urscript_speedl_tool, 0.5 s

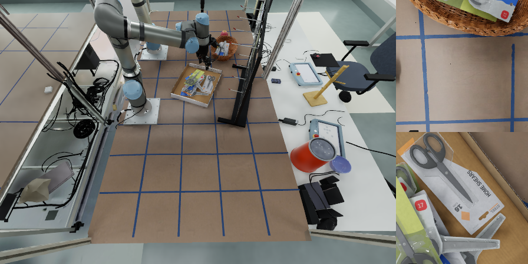R 33 776 977, 6 100 -5, 51 -7 -86, 88. L 26 643 1484, 0 100 0, 1 0 -100, 87. Camera 997, -1 87 48, 100 1 0

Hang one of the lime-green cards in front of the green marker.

speedl(in_tool([-0.016, -0.165, 0.158, -0.05, 0.09, -0.59]), a=5) # right
rq_move(0) # right
speedl(in_tool([0.000, 0.000, 0.000, 0.00, 0.00, 0.00]), a=5) # left
rq_move(1) # left
